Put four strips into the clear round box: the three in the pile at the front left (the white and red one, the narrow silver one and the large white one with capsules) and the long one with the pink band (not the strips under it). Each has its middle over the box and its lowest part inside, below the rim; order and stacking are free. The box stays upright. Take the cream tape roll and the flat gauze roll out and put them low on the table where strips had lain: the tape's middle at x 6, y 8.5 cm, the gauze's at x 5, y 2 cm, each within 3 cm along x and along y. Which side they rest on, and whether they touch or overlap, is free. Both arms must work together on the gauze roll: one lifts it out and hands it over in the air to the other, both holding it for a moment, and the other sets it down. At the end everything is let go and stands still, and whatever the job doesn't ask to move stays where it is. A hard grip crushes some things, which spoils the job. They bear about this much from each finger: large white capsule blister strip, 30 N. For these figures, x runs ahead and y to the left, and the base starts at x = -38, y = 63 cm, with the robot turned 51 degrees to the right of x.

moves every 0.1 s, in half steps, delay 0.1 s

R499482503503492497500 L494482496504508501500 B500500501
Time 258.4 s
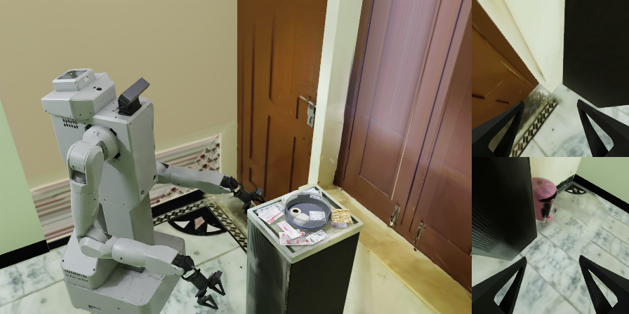C534 R489897568570562466470484406090e348863623 L539891708578560483468515406090e393863749 E500536

R497464505505486496500 L487464492507516502500
R492436503504476494500 L482436491513528502500
R488424502506470492500 L479422494517534501500
R487416498508468491500 L478412499521536499500
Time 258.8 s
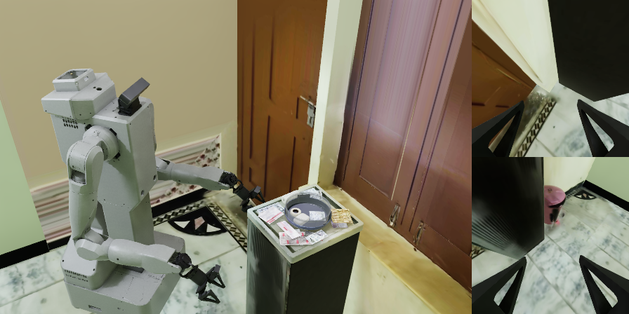C534 R490886573579559483485492401090e344862616 L535882704573563473452518414090e396861758 E500536

R486416496508468491500 L478412497521538499500
R488414502507466489500 L477408493522540501500e569448618
R488414502507466489500 L475402487522542501500e579438617
R488416502507466489500 L473396490523542501500e583408615
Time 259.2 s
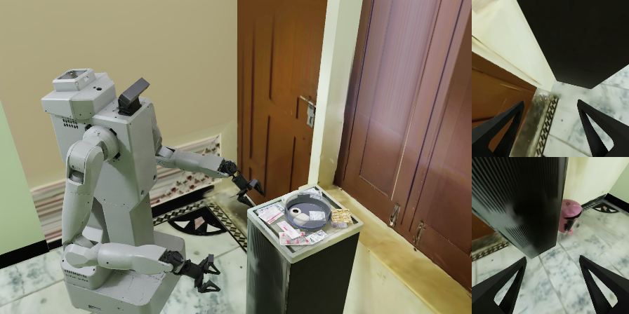C534 R488869575584553509510500400090e339857601 L531868702564568464434526430090e406853777 E500536

R490416501507466489500 L473392490523544501500e588396616
R491408503508468491500 L469388489526546502500e591372608
R491406499506468492500 L469386489526548502500e598370602
R494398502507468489500e507444428 L468382487528548501500e602374590
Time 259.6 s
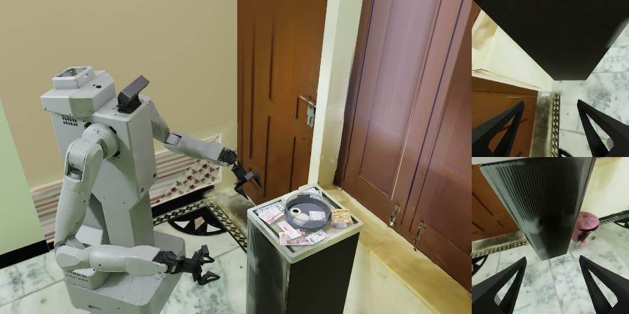C534 R485855579583546531532506405090e337850589 L526855699555572458420531448090e417842790 E500536

R496398499507468489500 L471382489528548501500e603386573
R495402504507466489500 L472384486527546499500e603390556
R496402508509466489500 L476388485525542498500e602390546
R496404508509468489500 L472396480523542501500e598390534
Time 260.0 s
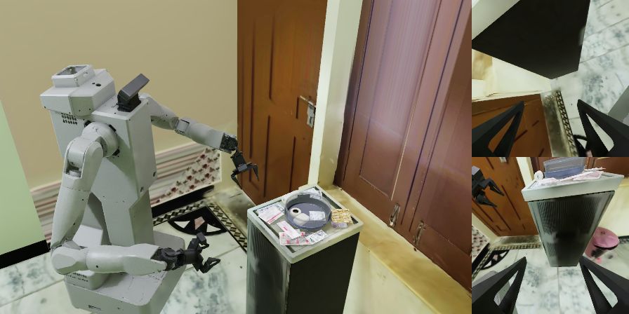C534 R483833583574534558559510420090e340841576 L520836694540579454408535480090e434824800 E500536

R498410507507470489500 L469396477523544501500e598392522
R500410513509468489500 L466392469523548501500e599396507
R501410516509468489500 L463386464526552502500e603398493
R503414520509468489500 L458384457528556501500e608402476
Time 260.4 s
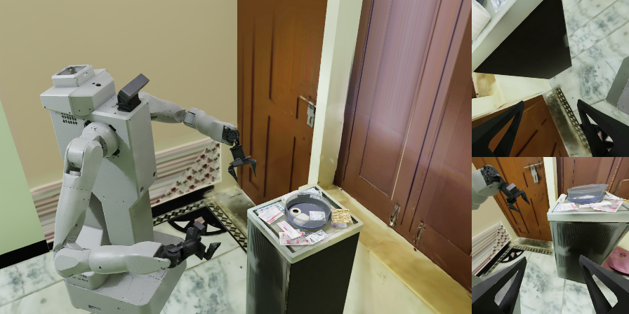C534 R481816587560523577577510437090e348837569 L516825690530584455406534501090e446813802 E500536

R501414523508468487500 L454380450530560502500e614402462
R504416524508468487500 L449378441532564502500e619398447
R505416526509466489500 L444374434534568501500e626392434
R507416527511466488500 L439370426537572502500e633384419
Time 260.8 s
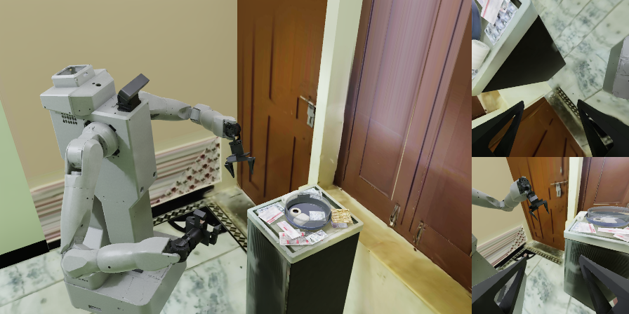C534 R480800594540512591591507459090e359833564 L511816684520588457408532522090e456805798 E500536

R508416529511468488500 L434366417539578502500e641374404
R507446515506484492500 L444384428534566501500e621378419
R508452523506482492500e536472482 L440382421538570500500e626368405
R503448528508474493500e545464476 L435378412540576501500e629358389
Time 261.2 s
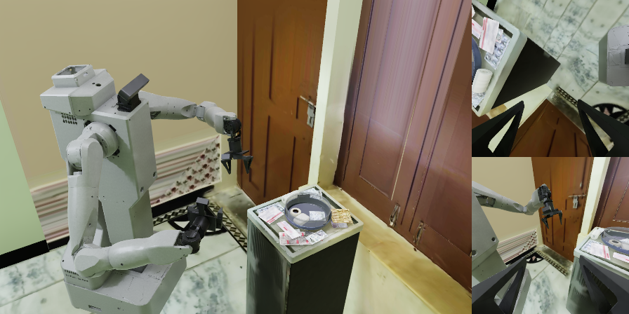C534 R480789599525505597597503475090e370830562 L506809678512591460412529538090e465799793 E500536

R506462517503482495500 L444394426536564501500e612364405
R506456500502492493500 L440394417536568501500e612358393
R504468505503492497500e514472480 L437392412538570500500e612352380
R504482511502492499500e507470477 L443402418534564499500e598356389
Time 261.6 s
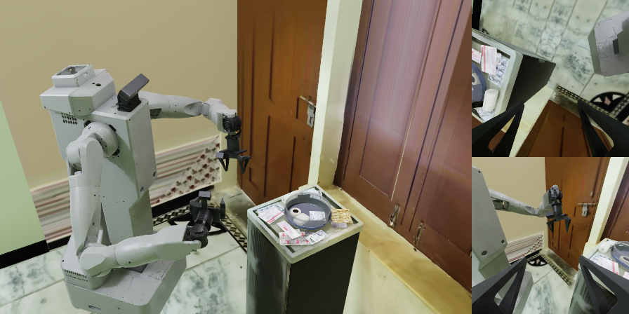C534 R480781603512500599599499488090e375826560 L502802670504594466421524556090e474791786 E500536

R504492501 L440402410535566499500e596350377
R504490488 L439404407536566501500e590338373
R504494492 L445412413534560499500e578342381
R503498497e488472477 L447416417531556498500e569342384
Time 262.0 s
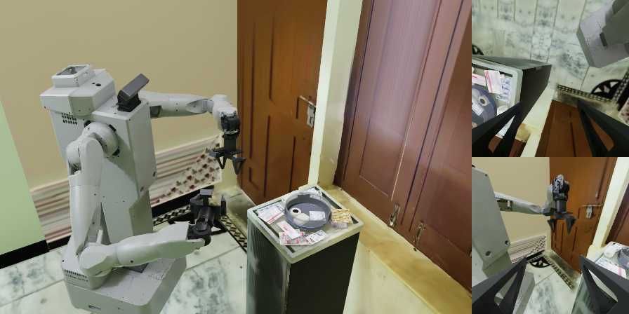C534 R480781604509499600600499491090e376823557 L496794661496597476435516574090e483778774 E500536

R503498497e486468471 L453422423529552499500e559348392
R501498491 L457430430525546498500e547358402
R502490493 L465438440521540499500e535368416
L471448451518532498500e526382432
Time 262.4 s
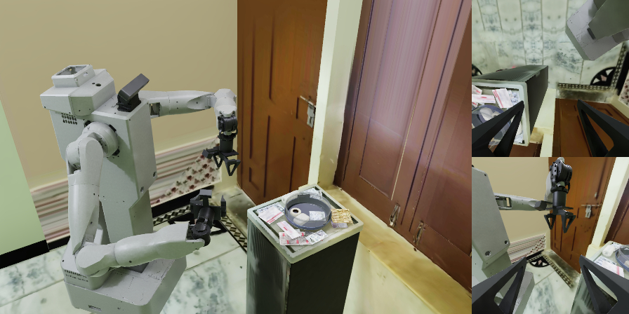C534 R480780603510500599599499490090e374820554 L491788653493599485448509585090e489766765 E500536

Re489474479 L480460467512522498500e514400455
Re488472477 L486468477508516497473e509416470
R500494494 L492474484504510499473e502434482
R502490493 L496480489504506499486
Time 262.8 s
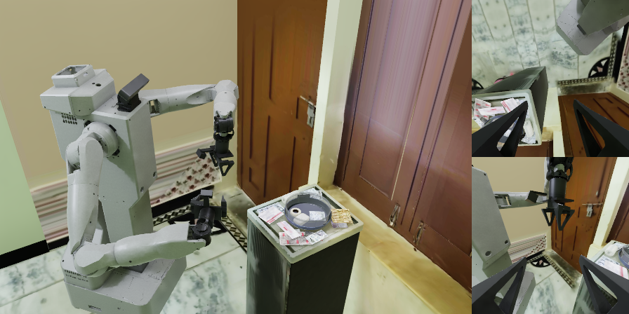C534 R480781604510500600600500490090e373818552 L487782647492599494461502592061e492751756 E500536

L497486491504506499500
Re490478484 L493494492503506501500
Re490480484 L492500496e497460499
R499496496 Le496462506
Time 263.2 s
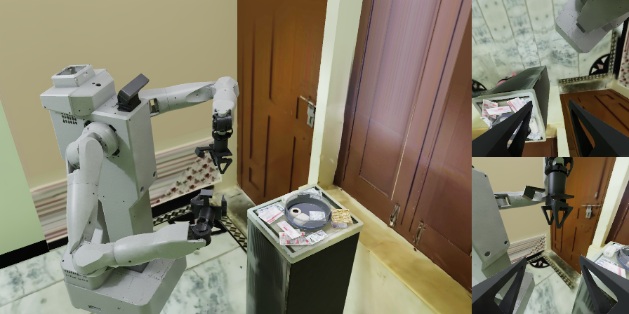C534 R481782604509500600600500491090e373817551 L485782645491599496464501593061e492745754 E500536

R499490496 L504492505
L504484501
L501498504
L500502506
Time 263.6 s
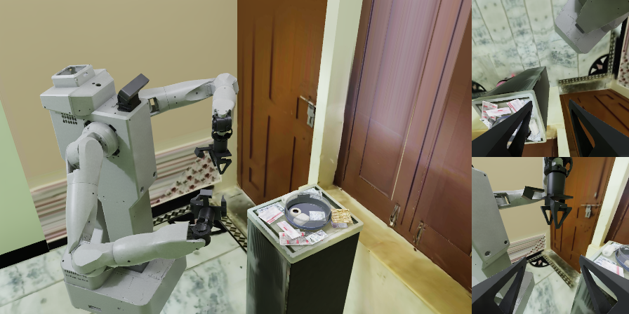C534 R481781603510500600600500490090e373816550 L486780645492600495464502593061e492742754 E500536

L501500504
L501498504
L501496502
hold
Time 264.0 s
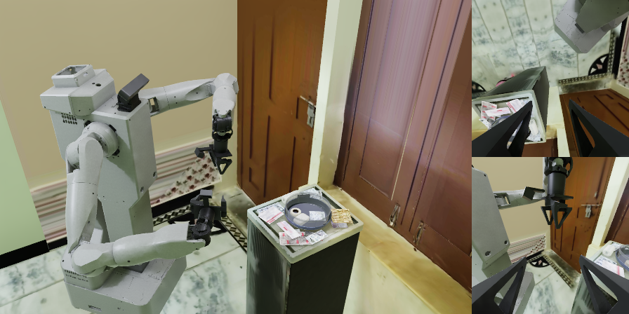C534 R481781603510500600600500490090e373816550 L486781645492600495464501593061e492742754 E500536

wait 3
B504498503
B509495505
B513493506
B516491507
B517491507
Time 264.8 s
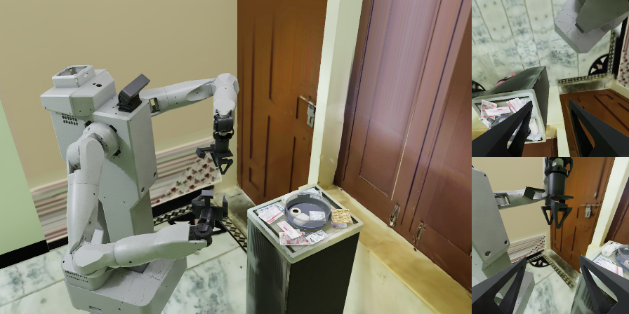C534 R483781603509500600600500491090e375816548 L488781644492600495463501593061e493742754 E500536

B517490507
B517490507
B517490507
B518490507
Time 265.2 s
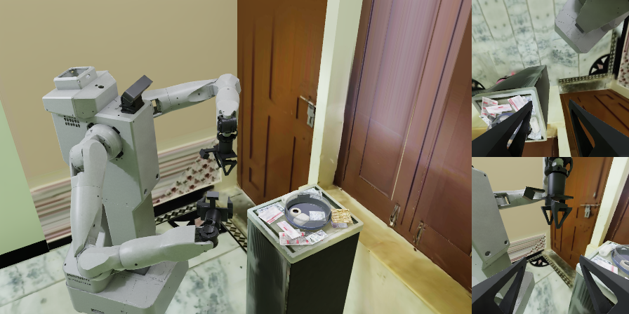C534 R487781601508500600600500492090e381816545 L492781642492600495461501592061e495742752 E500536

B518491507
B518491507
B518490507
B517490507
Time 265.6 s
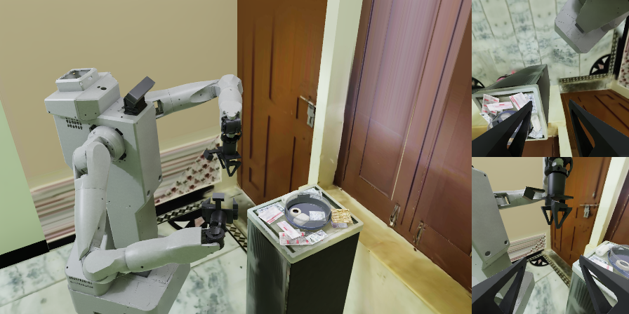C534 R491781599506500600600500494090e385816542 L496781641492600495460501592061e497742750 E500536

B517490508
B517490507
B517490507
B517490507
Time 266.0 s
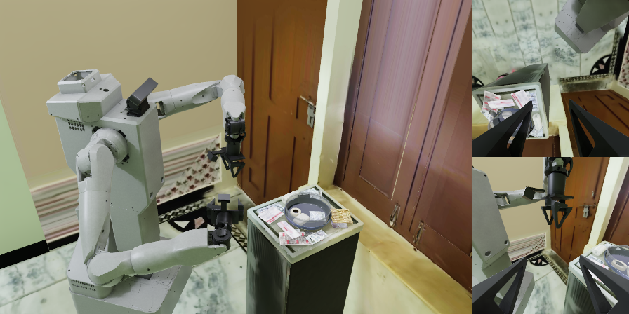C534 R497781597505500600600500495090e392816538 L500781639492600495459501591061e500742749 E500536

B518490507
B518491508
B518491508
B517491507
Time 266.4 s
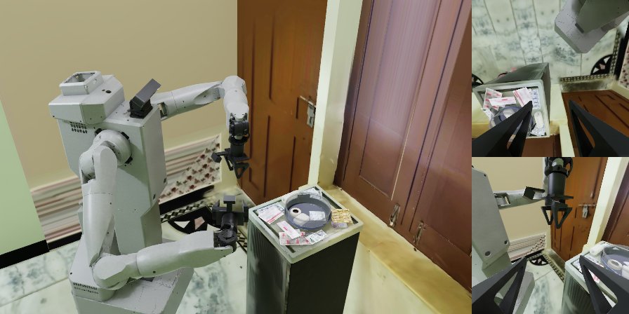C534 R501781596503500600600500497090e397816535 L504781638492600495457501590061e502742747 E500536

B517490507
B517490507
B517490507
B518490507
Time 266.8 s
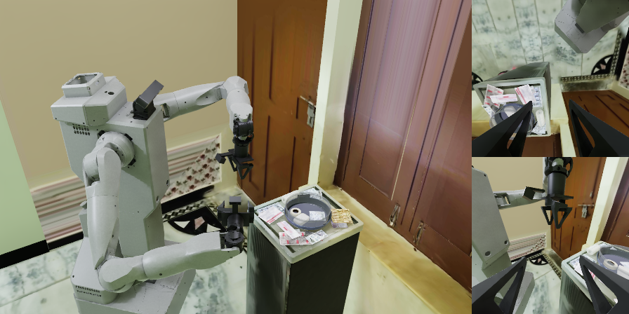C534 R505781594502500600600500498090e402816532 L507781636492600495456501590061e504742746 E500536

B518490507
B518490507
B517490507
B517490507
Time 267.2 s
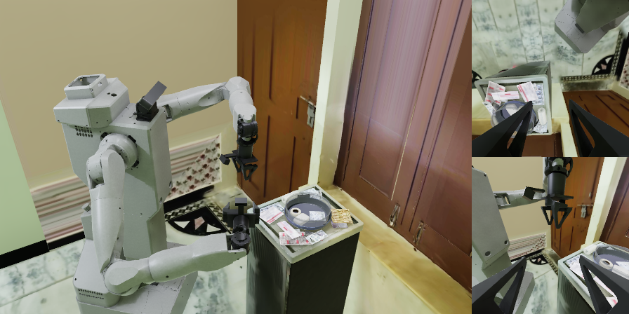C534 R510781593500500600600500500090e408816529 L512781635492600495455501589061e506742744 E500536

B517490507
B517491507
B517491507
B517491508
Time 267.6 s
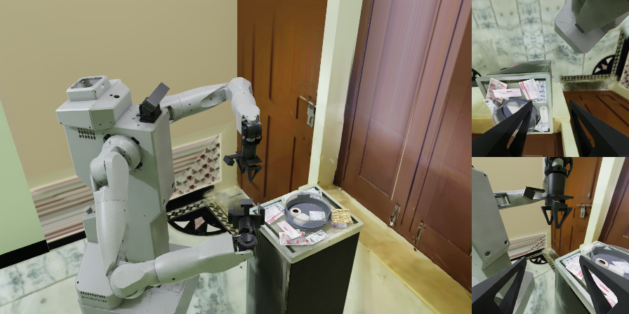C534 R515781591498500600600500502090e414816526 L516781633492600494453501588061e509742742 E500536

B518490507
B518490507
B518490507
B517490507
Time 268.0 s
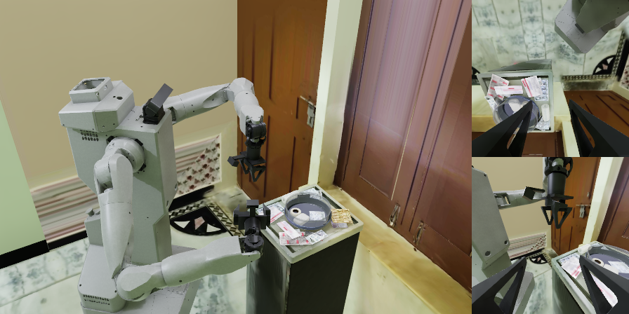C534 R520781590497500600600500503090e419816523 L520781632493600494452501588061e511742741 E500536

B517490507
B517490508
B517490508
B518490507
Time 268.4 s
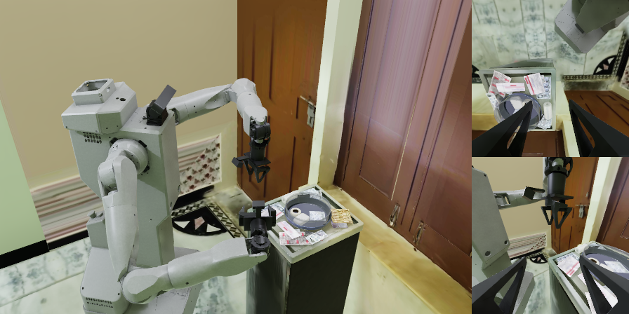C534 R525781589495500600600500505090e426816520 L524781631493600494450501587061e514742739 E500536

B517490507
B517490507
B517490507
B517490507
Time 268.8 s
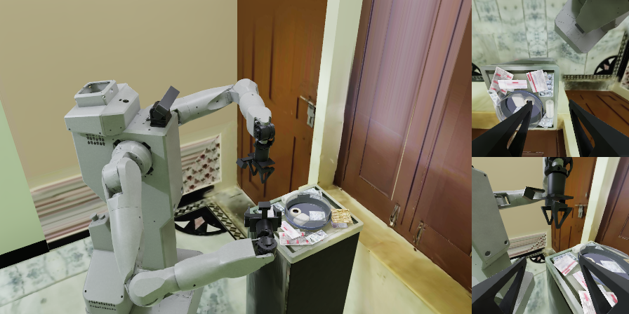C534 R529781588494500600600500506090e431816518 L528781629493600494449501586061e516742738 E500536

B518490507
B518490507
B518490507
B517490507
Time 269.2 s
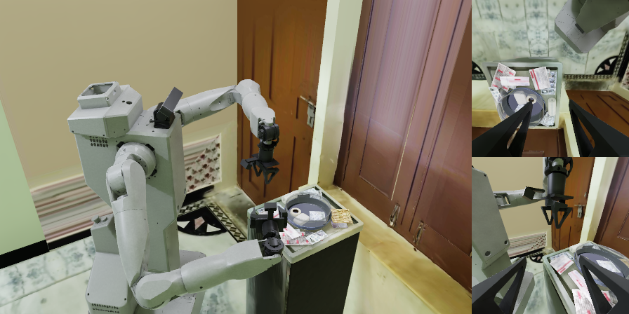C534 R534781586492500600600500508090e437816515 L533781628493600494448501585061e519742737 E500536

B517491507
B517491508
B517491508
B517490507
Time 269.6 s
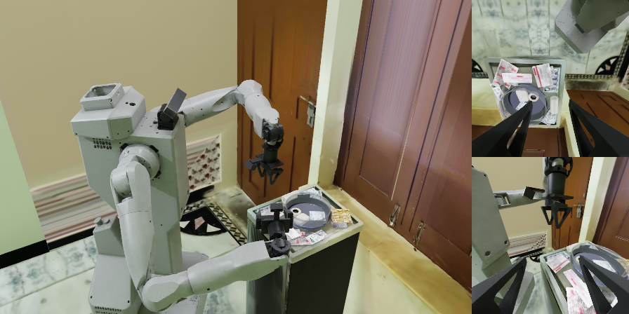C534 R539781585491500600600500509090e443816512 L537781627493600494446501584061e521742735 E500536

B517490507
B517490507
B518490507
B518490507
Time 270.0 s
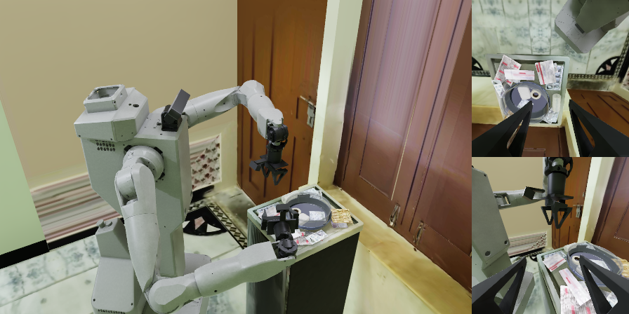C534 R543781584489500599599500511090e449816510 L540781626493600494445501584061e523742734 E500536

B518490507
B517490507
B517490507
B517490507
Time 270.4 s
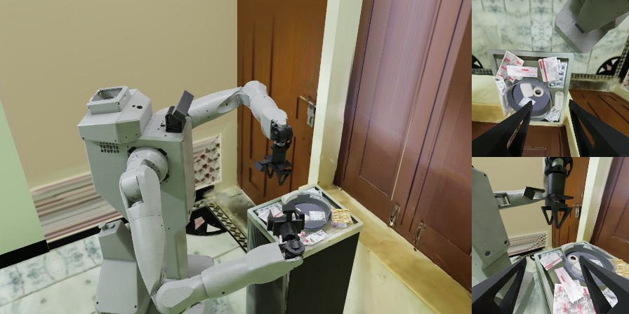C534 R549781583488500599599500512090e455816507 L545781625493600494444501583061e526742733 E500536

B517490507
B517490507
B517490508
B517490508
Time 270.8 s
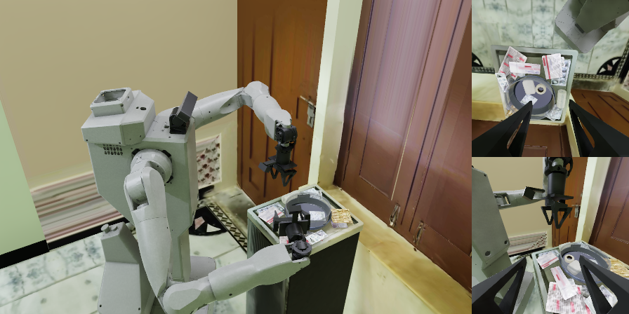C534 R554781583486500599599500514090e461816505 L549781624493600494443501582061e529742732 E500536

B517490507
B517490507
B517490507
B517490507
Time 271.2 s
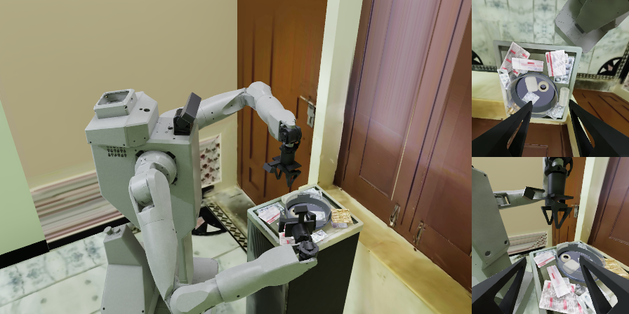C534 R559781582484500599599500516090e468816503 L554781623493600493441501581061e531742731 E500536

B517490507
B518490507
B518490507
B518490507
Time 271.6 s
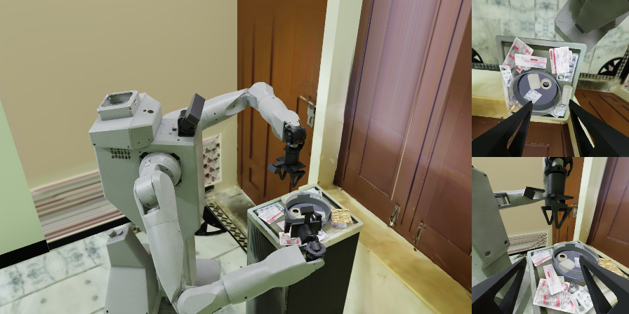C534 R563781581483500599599500517090e473816501 L557781623493600493440501580061e534742730 E500536

B517490507
B517490508
B517490508
B513493505
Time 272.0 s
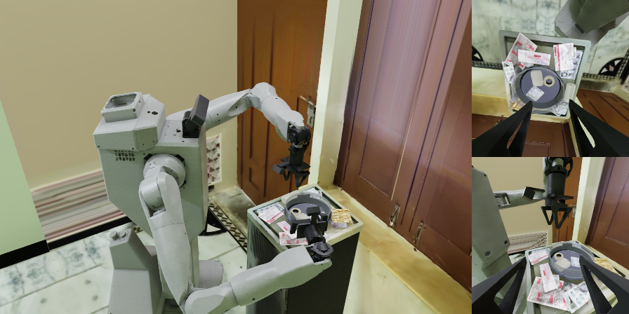C534 R568781581482500598598500518090e479816499 L562781622493600493439501579061e536742729 E500536

B508495503
B504497501
hold
hold
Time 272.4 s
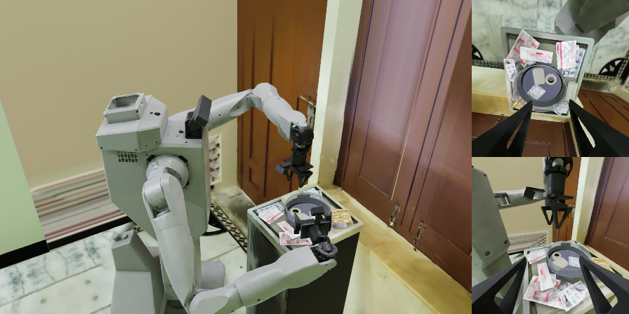C534 R570781580481500598598500519090e482816498 L564781622494600493438501579061e538742728 E499539

E471557
E471557
E485521
hold
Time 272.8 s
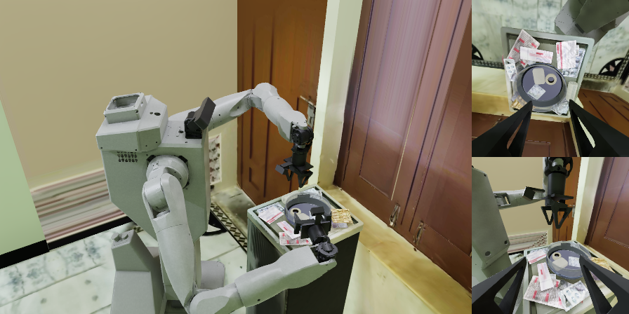C534 R570781580481500598598500519090e482816498 L564781622494600493438501579061e538742728 E494547

hold
L503514494497498504491
L506530485495494507491
L509552475493490511495e505504491
L508566469491490511500e508508485
